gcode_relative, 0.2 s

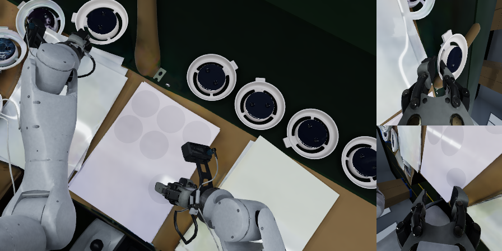R 237 73 127, -7 68 -73, 35 -66 -66, 60. L 472 490 99, 61 33 -72, 78 -13 61, 6. Camera 233 14 954, 19 11 -98, 50 -86 0

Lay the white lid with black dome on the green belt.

T1 G91 G1 X0.0 Y0.0 Z0.0 A0.0 B0.0 C0.0 S60.2
T2 G91 G1 X20.8 Y17.2 Z-9.3 A0.2 B0.2 C5.6 S0.0
